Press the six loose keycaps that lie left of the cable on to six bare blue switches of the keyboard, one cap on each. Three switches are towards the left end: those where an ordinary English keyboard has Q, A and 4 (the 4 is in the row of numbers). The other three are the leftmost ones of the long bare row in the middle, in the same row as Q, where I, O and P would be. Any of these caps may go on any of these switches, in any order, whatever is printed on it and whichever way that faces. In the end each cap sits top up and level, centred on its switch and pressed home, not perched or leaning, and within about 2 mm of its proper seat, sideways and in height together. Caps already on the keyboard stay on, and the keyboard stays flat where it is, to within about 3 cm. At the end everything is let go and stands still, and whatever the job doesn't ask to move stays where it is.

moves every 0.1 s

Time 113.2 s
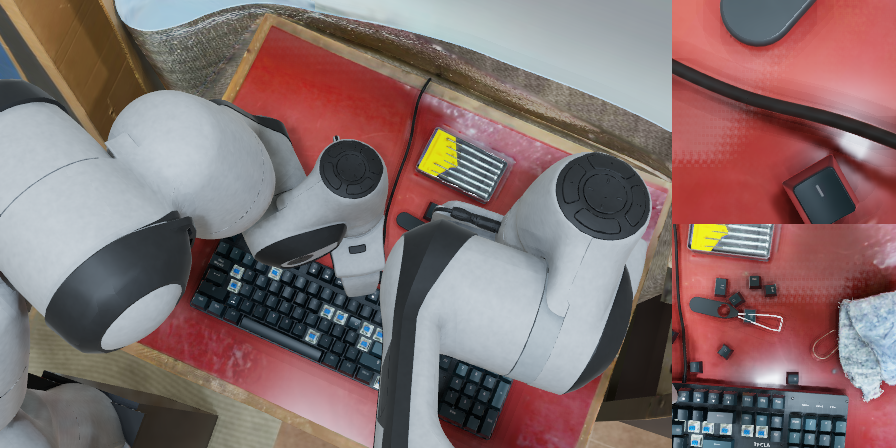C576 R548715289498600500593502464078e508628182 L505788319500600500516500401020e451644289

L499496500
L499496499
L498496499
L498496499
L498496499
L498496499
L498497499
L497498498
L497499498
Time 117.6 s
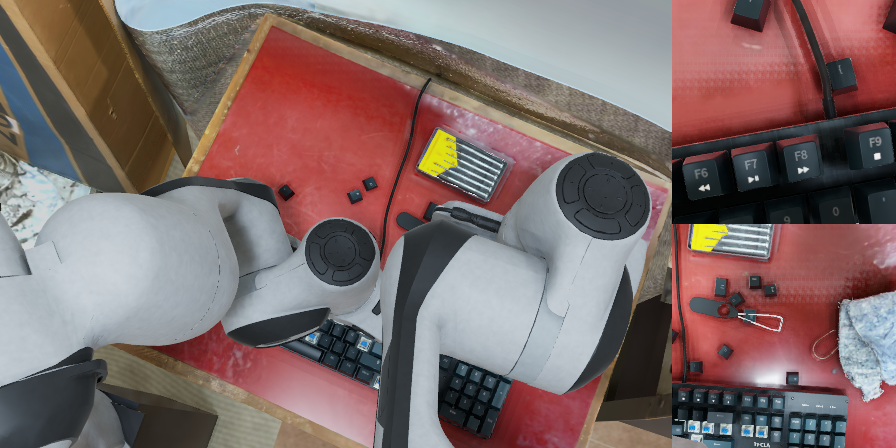C576 R548715289498600500593502464078e508628182 L499774292498600500585502447014e441630268

L490515487500479498500
L494512495500489498500
L496509499500494498500
L498507498500497498500
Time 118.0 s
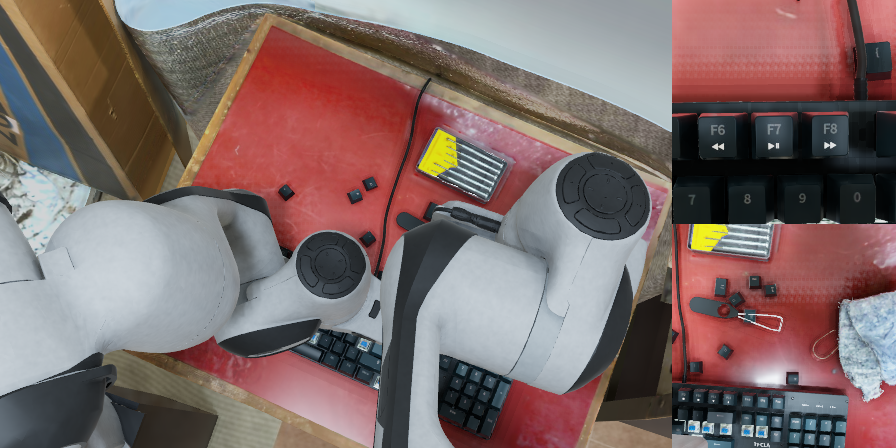C576 R548715289498600500593502464078e508628182 L498776291498600500591502458014e442630268

L499505498
L499504497
L499504497
L499504496
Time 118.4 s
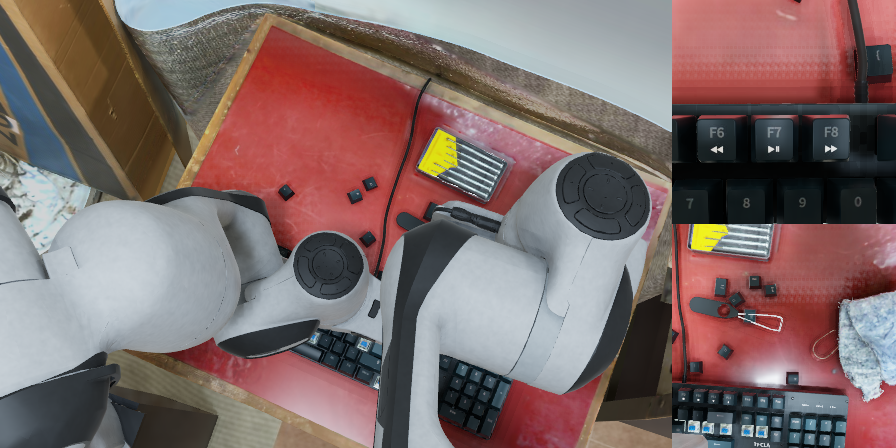C576 R548715289498600500593502464078e508628182 L498776291499600500591501458014e443630268

L498503497
L499502498
hold
hold
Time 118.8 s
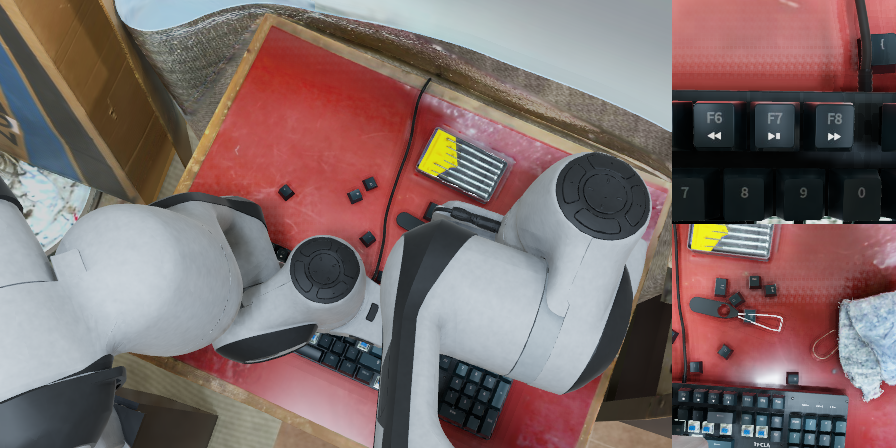C576 R548715289498600500593502464078e508628182 L497777290499600500591501459014e444631268

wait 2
L500502501
L500505501
L500507501
L500508500
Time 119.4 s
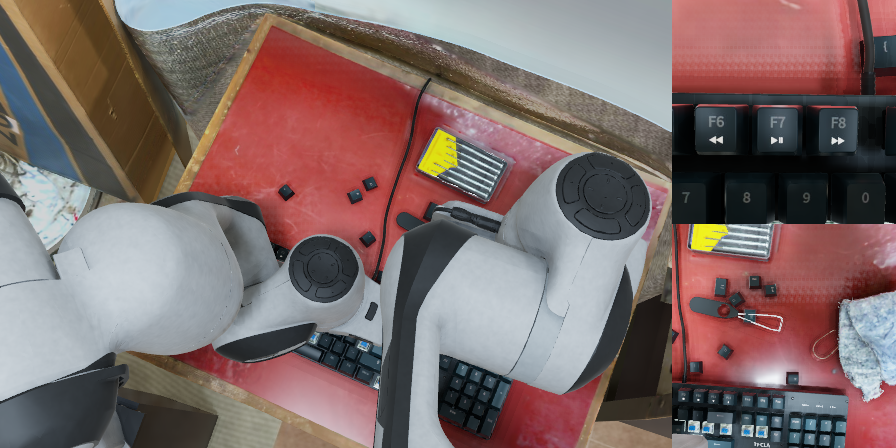C576 R548715289498600500593502464078e508628182 L497778290500600500591500460014e444631268

L500508500
L501507500
L501506500
L501505501
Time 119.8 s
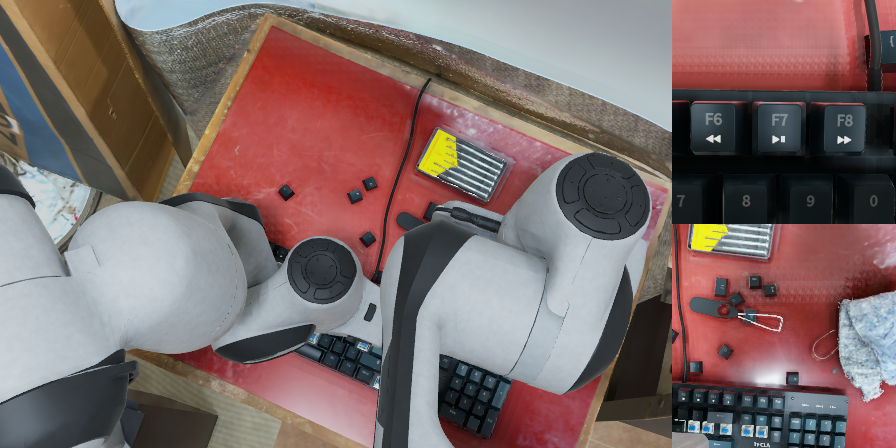C576 R548715289498600500593502464078e508628182 L497779290500600500591500460014e445632269

L501506500
L501507500
L501506500
L500505500
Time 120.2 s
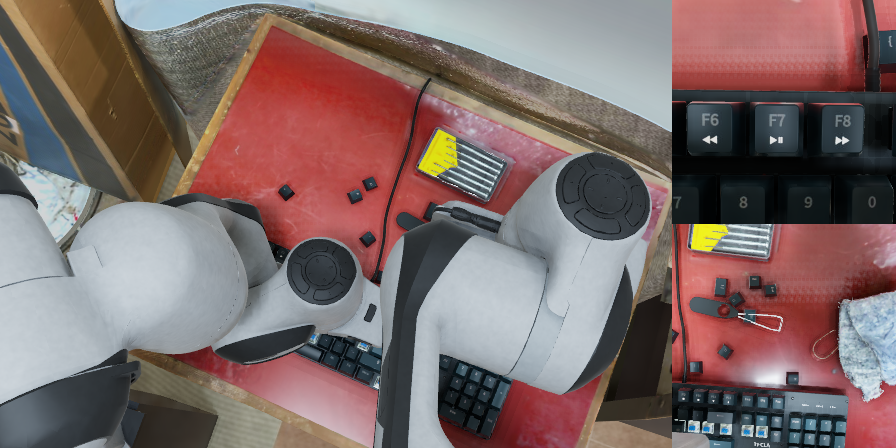C576 R548715289498600500593502464078e508628182 L497779290501600500591500459014e446632269

L500505501
L500505501
L500505501
L500505501
L500505501
L500505501
L500504501
L500503501
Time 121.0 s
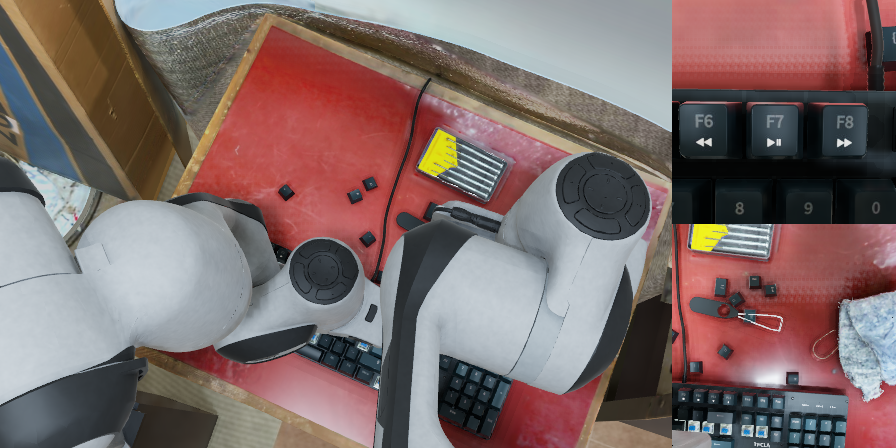C576 R548715289498600500593502464078e508628182 L497780290500600500591500459014e447633269

L500500500
hold
hold
hold
Le500500500
L500501500e501500501
Le501501501
Le501501501
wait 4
L500500500500500500514
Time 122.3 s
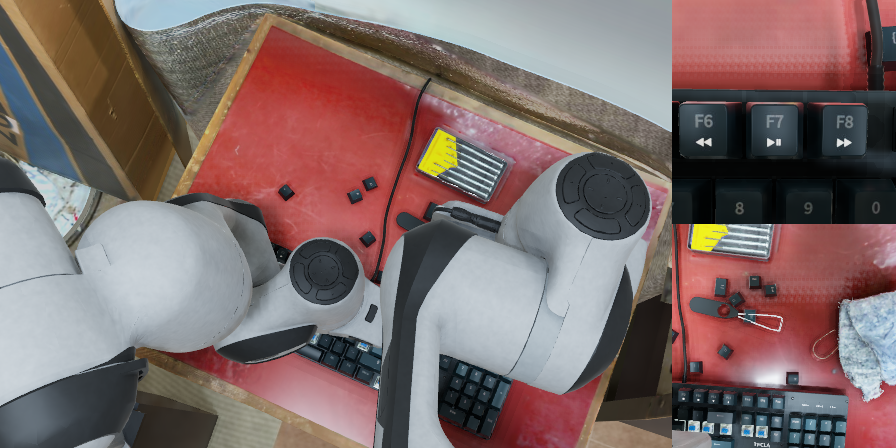C576 R548715289498600500593502464078e508628182 L497780290500600500591500459016e447633269

hold
L499499500
L498498500500500501495
L498493499500500501495
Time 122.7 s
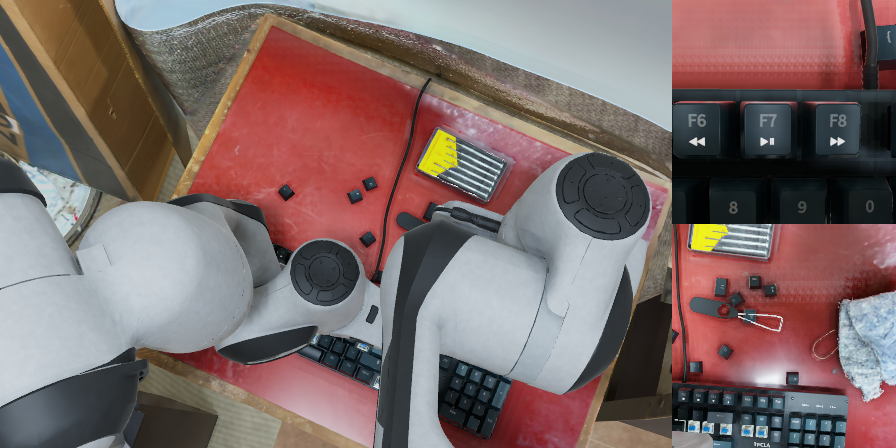C576 R548715289498600500593502464078e508628182 L497780290500600500591500459022e447633269

L498488498500500501495
L500481500
L499474504
L494470520500494499500
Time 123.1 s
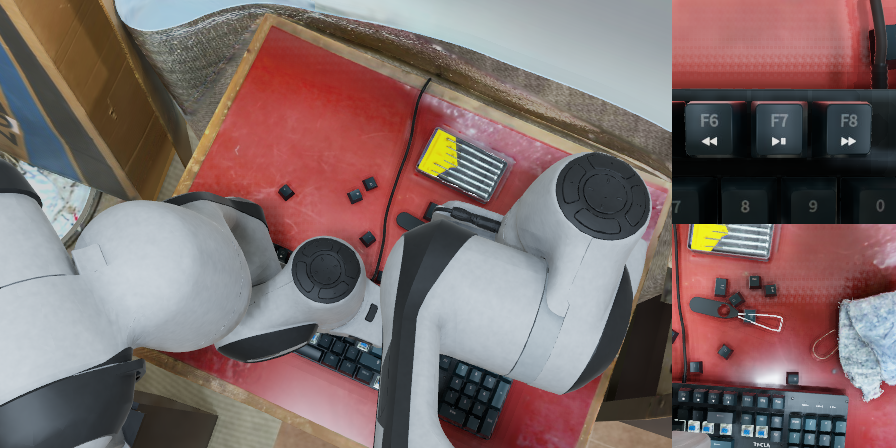C576 R548715289498600500593502464078e508628182 L497780291498600500591501459019e446632269

L490467536500489499500
L484472554500475499506
L479478566500464499505
L480486566500452499506
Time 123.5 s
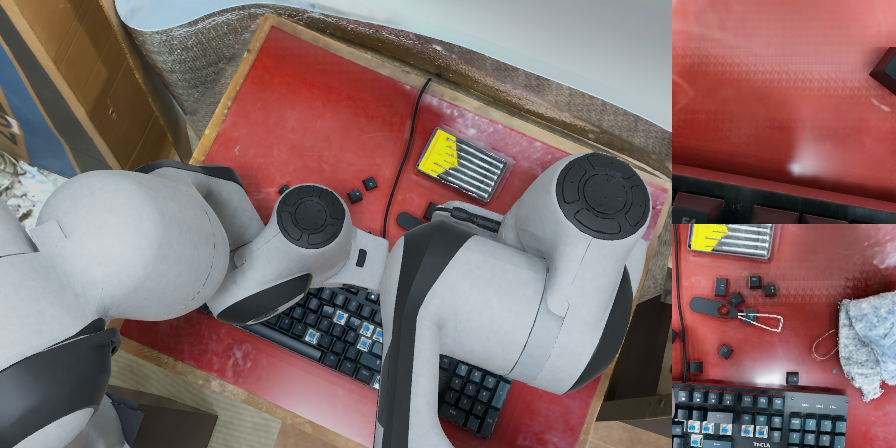C576 R548715289498600500593502464078e508628182 L492776306498600500598502481022e441631271

L484491560500444499500
L490496549500442499500
L495500542500442499500
L499501534499450499500
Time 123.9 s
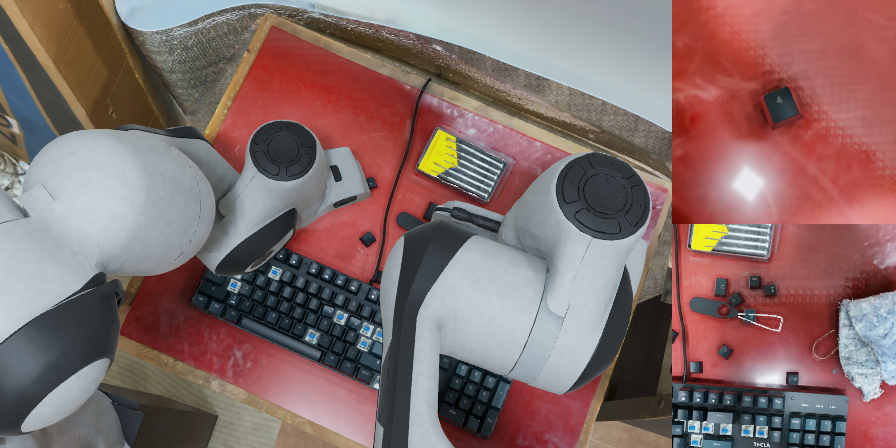C576 R548715289498600500593502464078e508628182 L486776323499600501593501537023e441632276

L501501529499457499500
L504499520499472498500
L505496514499482498500
L507494506499490498500
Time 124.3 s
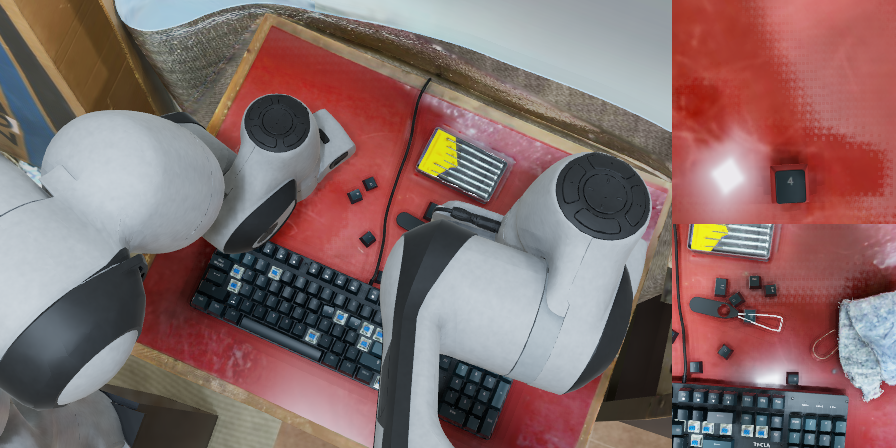C576 R548715289498600500593502464078e508628182 L484778330498600501580501560023e444635279

L508492502499494498500
L508491499499495498500
L508490498499496498500
L507491498499496498500
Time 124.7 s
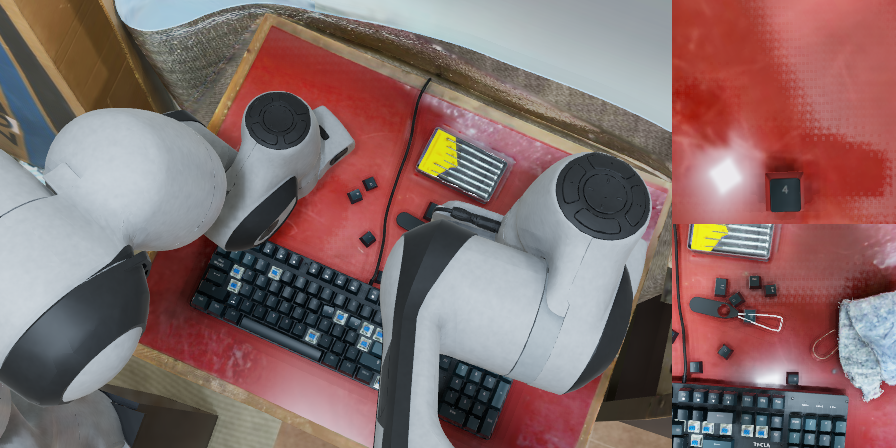C576 R548715289498600500593502464078e508628182 L485778331498600501578501562023e444635279

L507491498499496498500
L507491497499497498500
L506492496
L504492496
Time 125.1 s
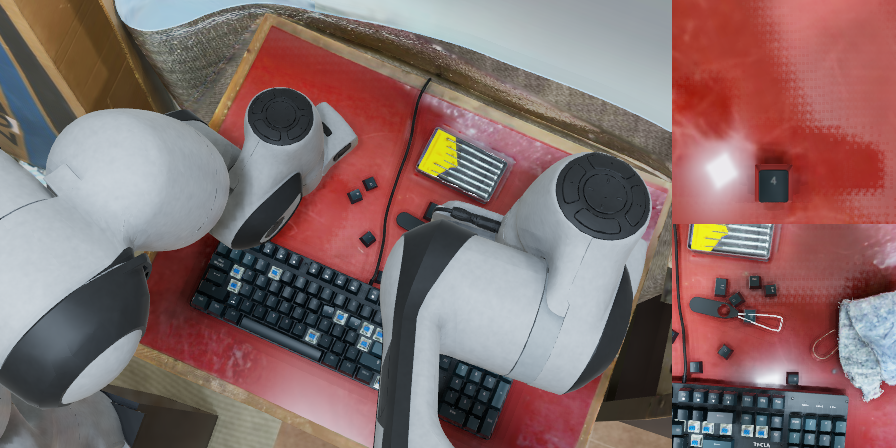C576 R548715289498600500593502464078e508628182 L486777331499600500577500564023e444635279

L501493496
L499495498
L498497498
L497500498
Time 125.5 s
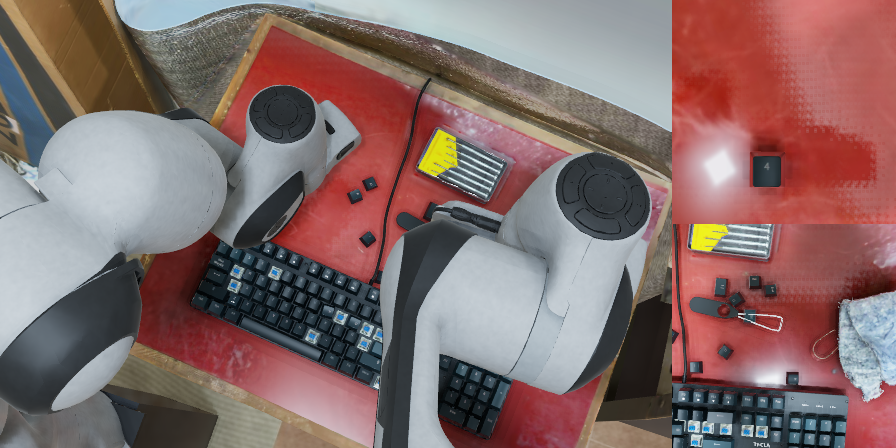C576 R548715289498600500593502464078e508628182 L487775331500600500577500564023e443634278

L496501498
L496502498
L498501499
hold
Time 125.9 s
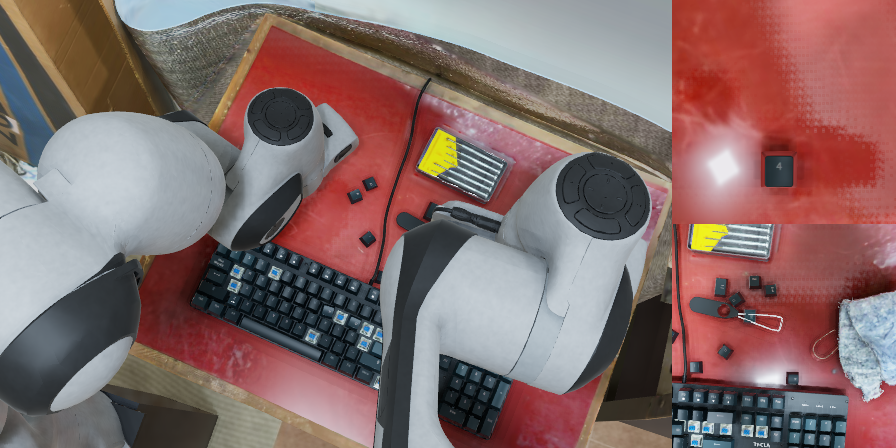C576 R548715289498600500593502464078e508628182 L486776330500600499576501564023e443634278

hold
hold
hold
hold
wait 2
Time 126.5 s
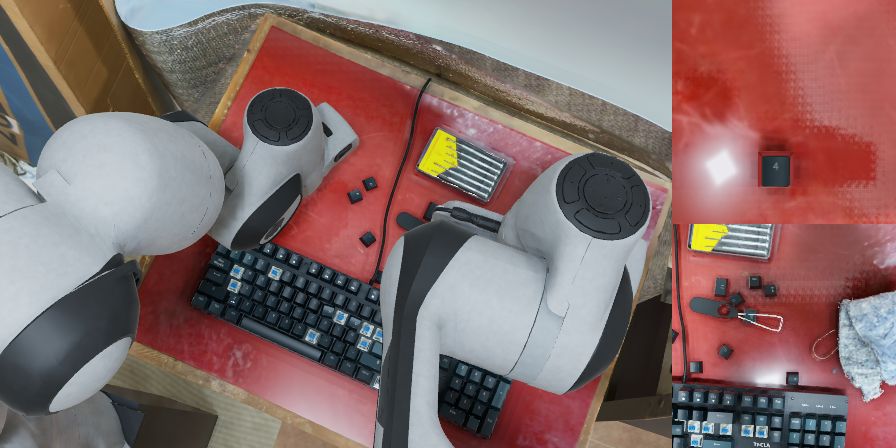C576 R548715289498600500593502464078e508628182 L487776330500600500576500564023e443634278

L495506505
L491512510
L489520512
L489528514
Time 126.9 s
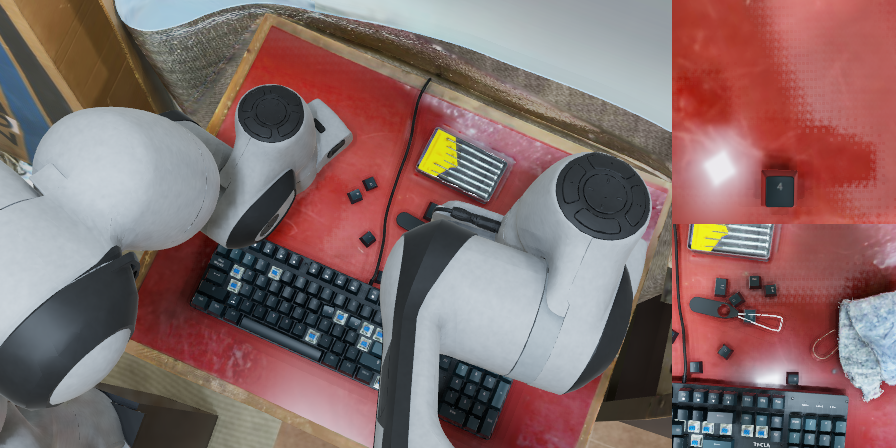C576 R548715289498600500593502464078e508628182 L484777332501600500576499565023e443634279

L493530511
L498529508
L503524506
L506519506
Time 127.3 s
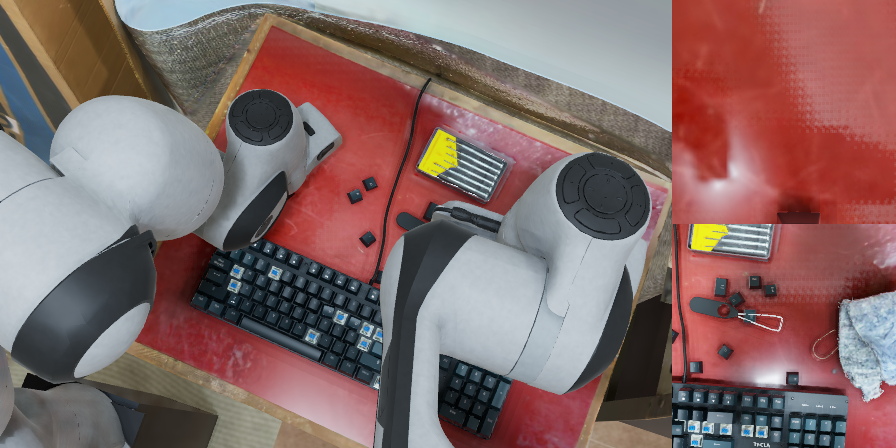C576 R548715289498600500593502464078e508628182 L481782333500600500576500565023e445637283

L507516506
L506514507
L505514507
L504514507
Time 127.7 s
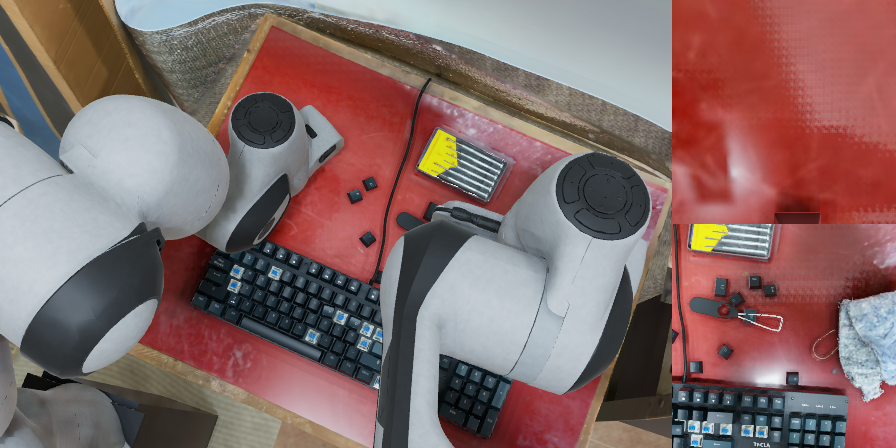C576 R548715289498600500593502464078e508628182 L482783333500600500576499565023e446638284

L504514507
L505513507
L505512507
L505511507
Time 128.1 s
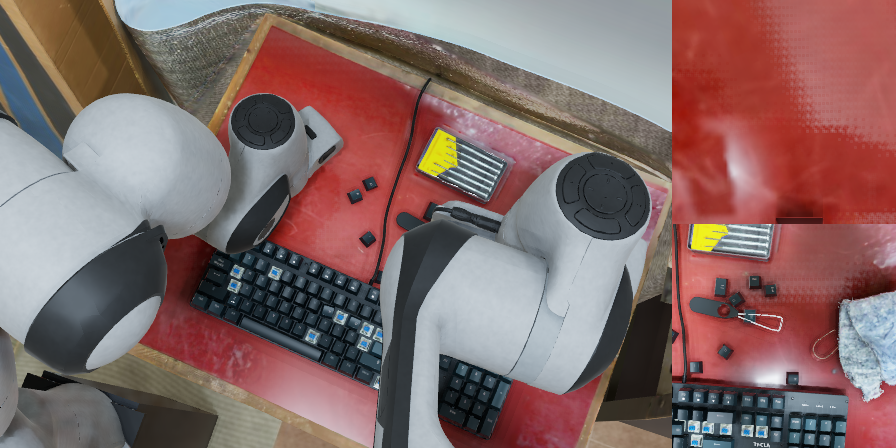C576 R548715289498600500593502464078e508628182 L482784333500600500576499565023e446638284

L505510507
L505510507
L504510507
L503508505
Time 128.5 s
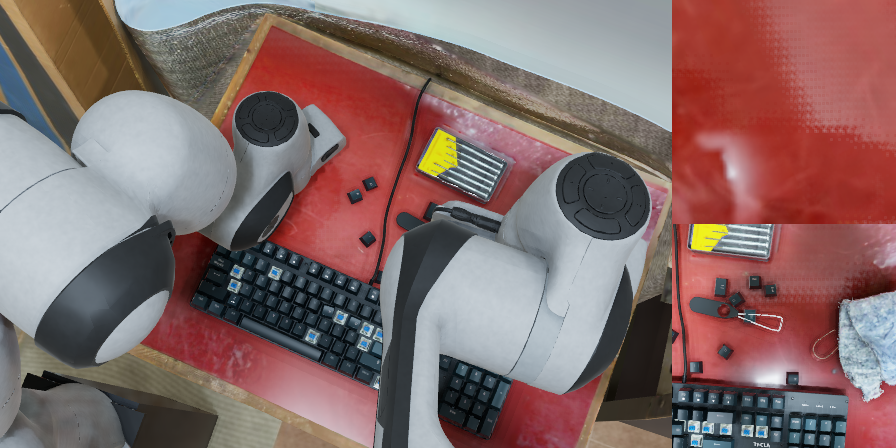C576 R548715289498600500593502464078e508628182 L483786334500600500576500564023e448640286

L502505503
hold
L500498499
L500496499
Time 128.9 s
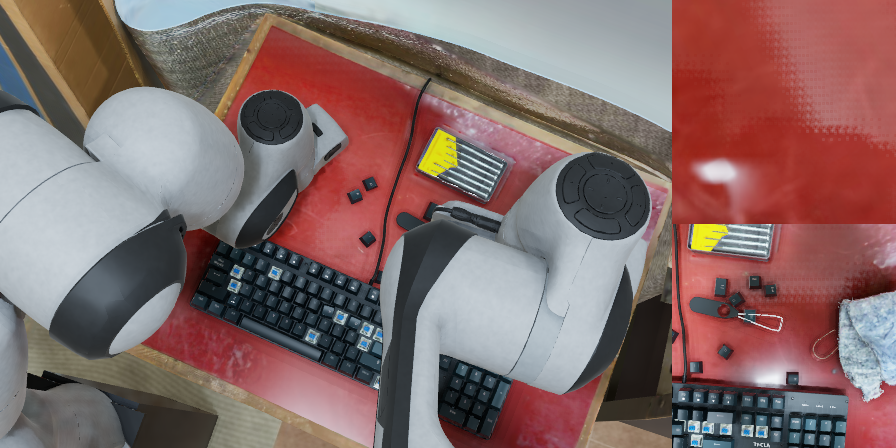C576 R548715289498600500593502464078e508628182 L483788335500600500577500564023e449641287

L499496498
L499496498
L499496498
L499496498
L499496498
L499496498
L499496498
L498497497
L498499497
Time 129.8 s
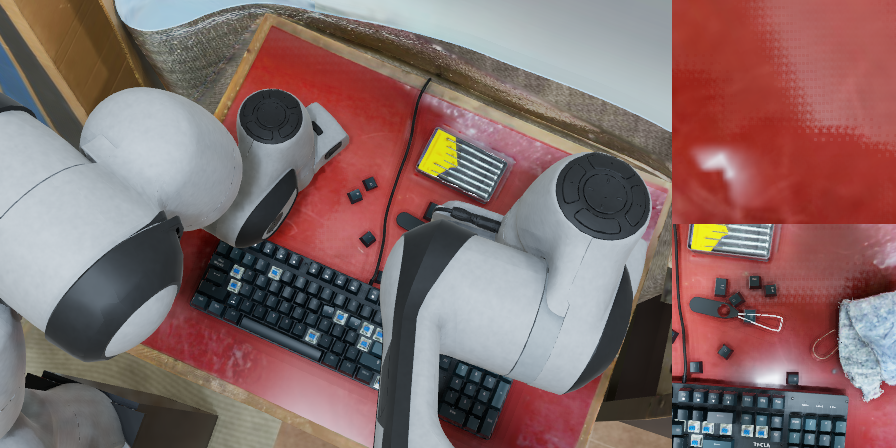C576 R548715289498600500593502464078e508628182 L483787335500600500577500564023e449641287

L498500497
L499500498
hold
hold
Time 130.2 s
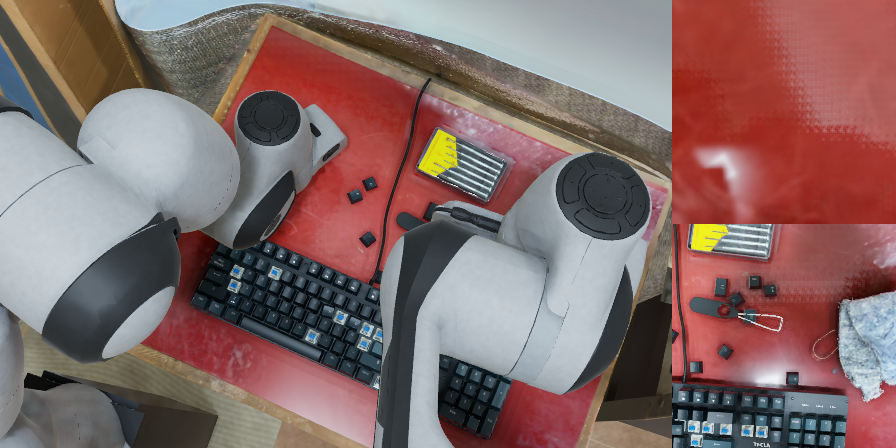C576 R548715289498600500593502464078e508628182 L483787334500600500577500564023e448641286

hold
hold
L501501501
L501502501
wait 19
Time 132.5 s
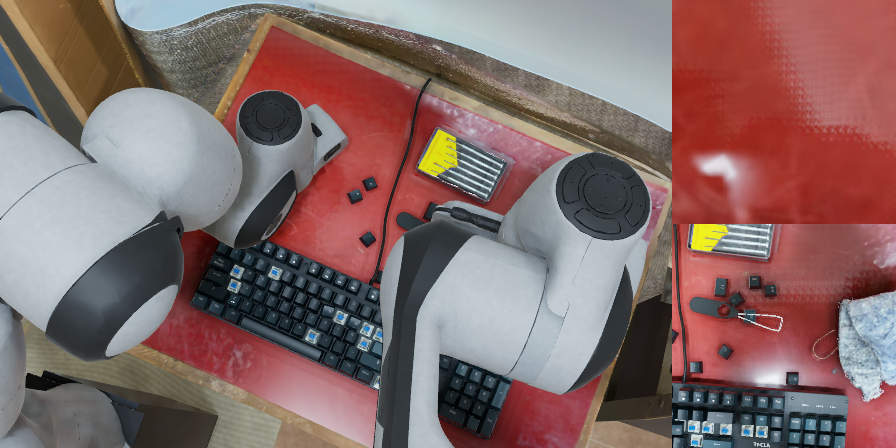C576 R548715289498600500593502464078e508628182 L483787335500600500577500564023e449641287

hold
hold
L500499500500500500495
L500500500500500500495
L500500500500500500495
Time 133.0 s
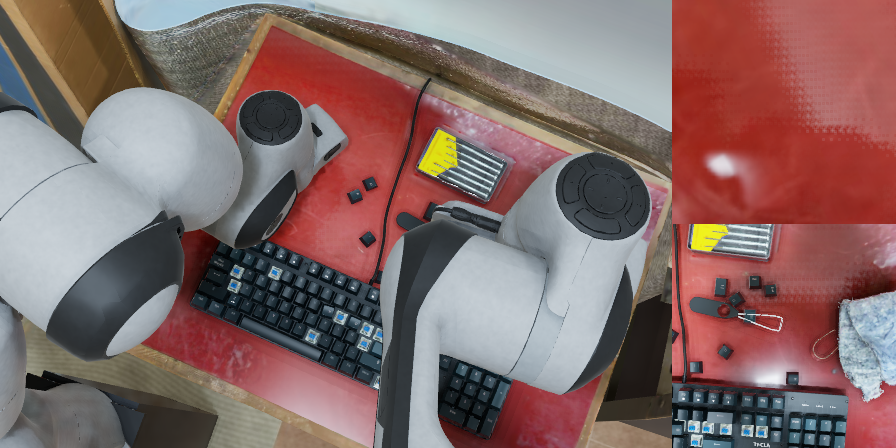C576 R548715289498600500593502464078e508628182 L483787335500600500577500564015e449641287

L500500500500500500495
L500500500500500500495
L500500500500500500495
L500500500500500500495
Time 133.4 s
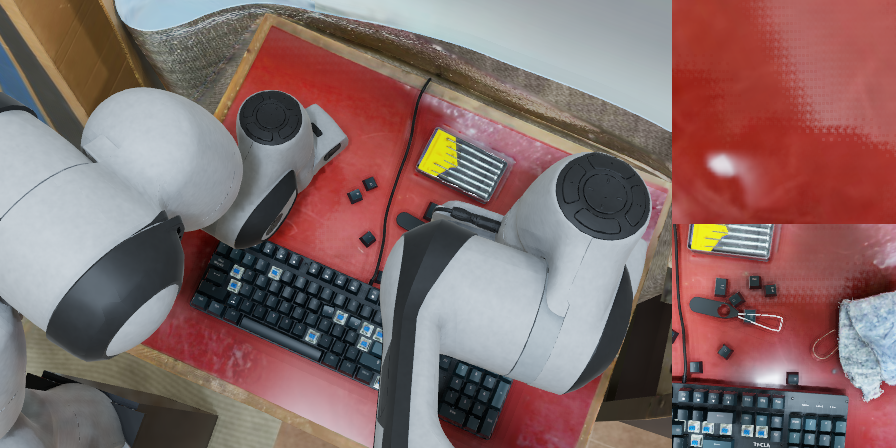C576 R548715289498600500593502464078e508628182 L483787335500600500577500564014e449641287

L501491498500500500495
L501483496500500500508
L508469480500506500500
L513455465500511500500
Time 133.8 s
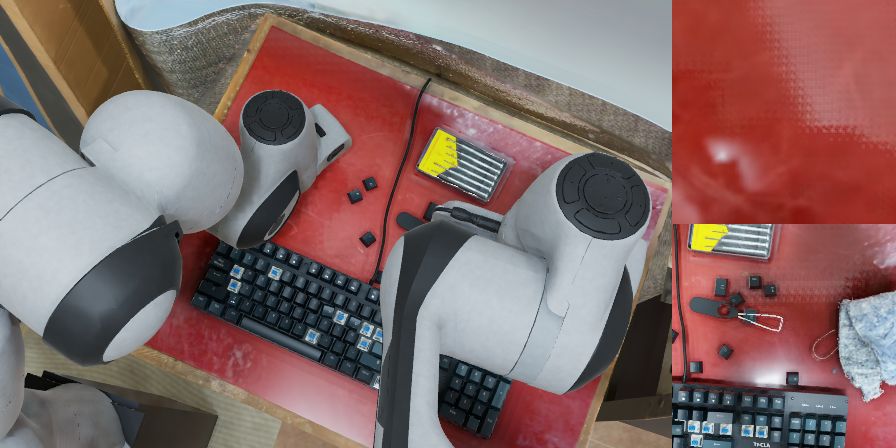C576 R548715289498600500593502464078e508628182 L485785333500600500578500563014e448640284

L520451443500525500500
L521451426500536500500
L520461416501547500500
L518472414501554501500
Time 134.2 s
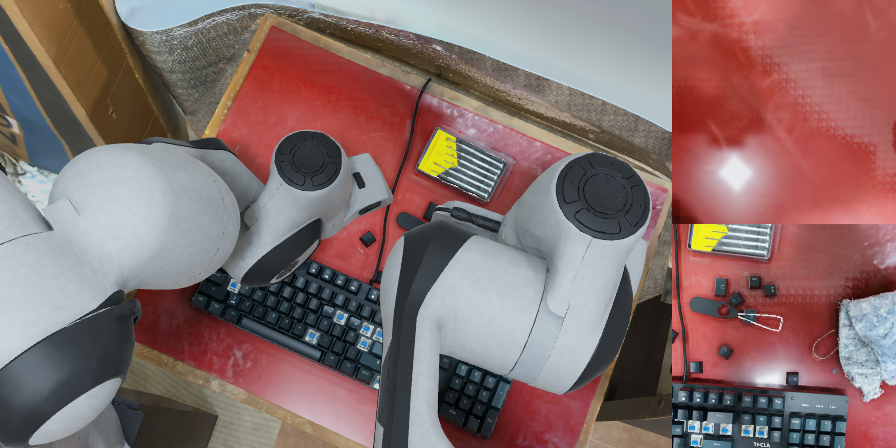C576 R548715289498600500593502464078e508628182 L496774314501600499595499531014e444632273

L514485422501557501500
L512494431501557501500
L507503447501550501500
L505508460502542501500
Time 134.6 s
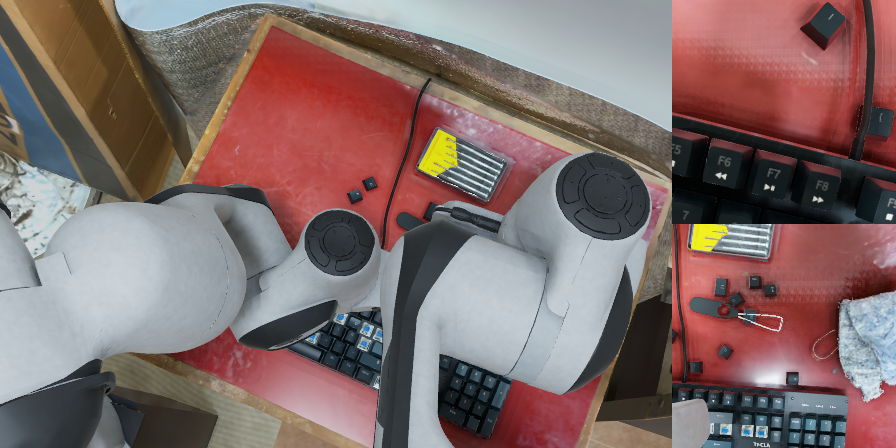C576 R548715289498600500593502464078e508628182 L502773293499600498597500477014e442630267

L501511476502528500500
L498514486502517500500
L496512494501509499500
L495509498501505500500
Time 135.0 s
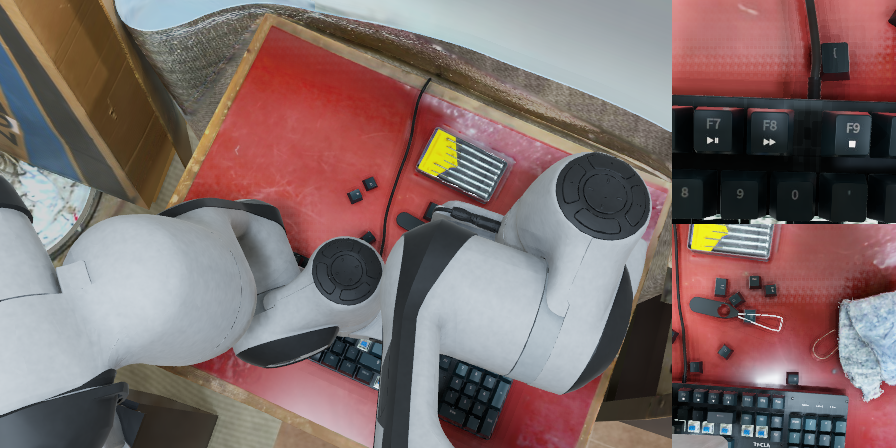C576 R548715289498600500593502464078e508628182 L503776288499600499592500461014e444631266

L495505499501503500500
L496502500
L497501501
L497500501
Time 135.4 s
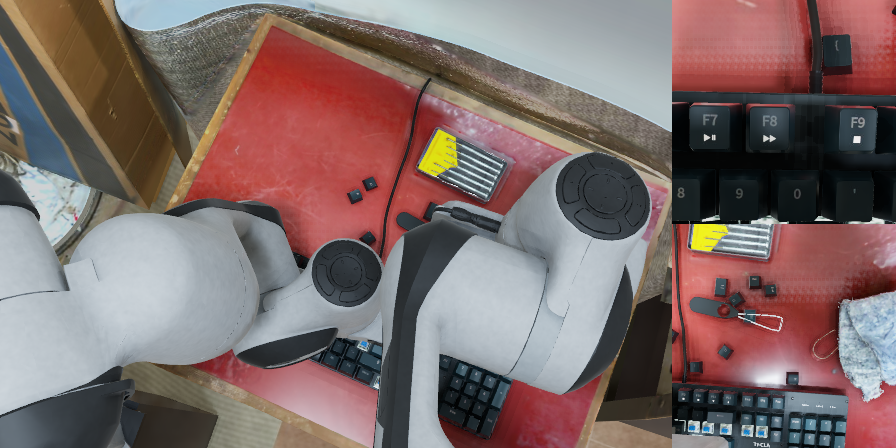C576 R548715289498600500593502464078e508628182 L502777288499600499592500460014e445631267

L497501501
L496501501
L496501501
L497501500
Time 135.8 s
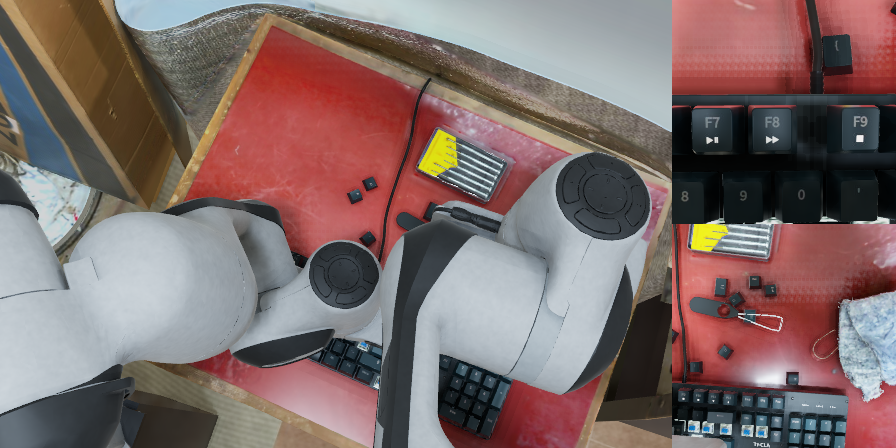C576 R548715289498600500593502464078e508628182 L502777288499600500591501458014e445631267

hold
hold
hold
hold
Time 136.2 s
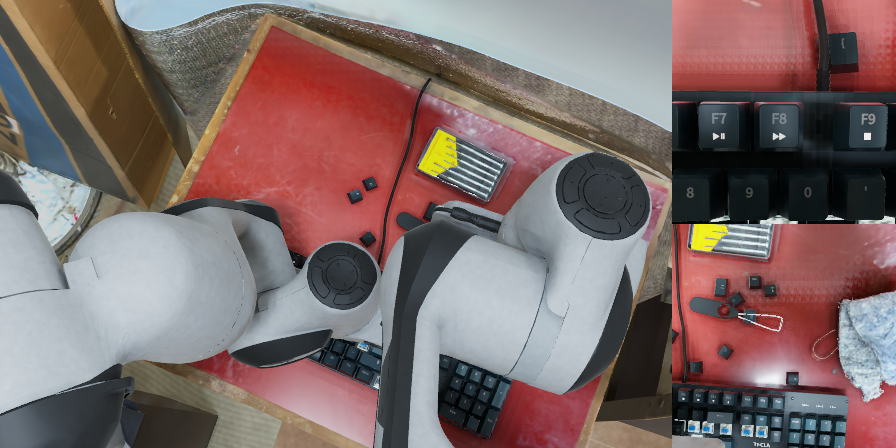C576 R548715289498600500593502464078e508628182 L501777288499600500591501459014e445631267

L500501500
L500503500
L500505500
L500506500
L500507500
